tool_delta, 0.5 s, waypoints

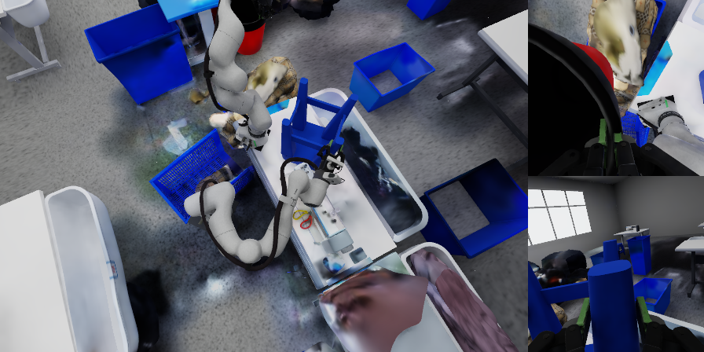R 367 1195 576, 41 -7 91, 90 15 -40, 48. L -10 1005 1200, -12 99 10, 77 16 -62, 5. Camera 2337, 0 95 32, 100 0 0

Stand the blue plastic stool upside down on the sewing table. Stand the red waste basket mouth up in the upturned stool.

R495492503503499500462 L500500500500500500496
